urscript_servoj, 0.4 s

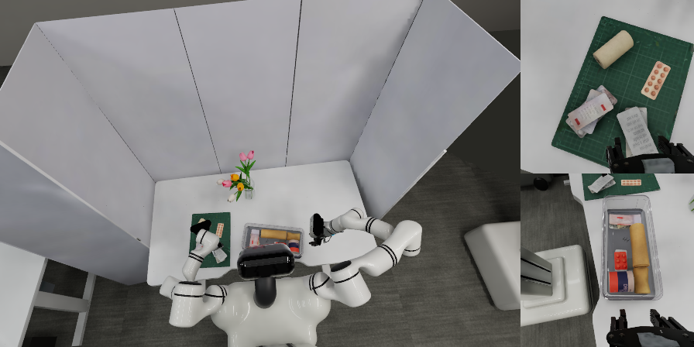R joints 25 56 -142 -100 -88 -44 130, 260 -244 165, 7 34 -94, 98 -21 0, 41. L joints -17 -113 108 91 162 88 -225, 287 241 73, 14 6 -99, 31 -95 -2, 61. Camera -110 15 1469, 50 -3 -86, -11 -99 -2
servoj([0.4405, 0.9756, -2.4753, -1.7458, -1.5272, -0.7684, 2.2703]) # right
rq_move(83) # right
servoj([-0.2950, -1.9676, 1.8929, 1.5801, 2.8214, 1.5389, -3.9337]) # left
rq_move(0) # left

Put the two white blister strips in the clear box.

servoj([0.4066, 0.9447, -2.4423, -1.7508, -1.5080, -0.7801, 2.2438]) # right
rq_move(86) # right
servoj([-0.3039, -2.0246, 1.9625, 1.4457, 2.9023, 1.4172, -4.2008]) # left
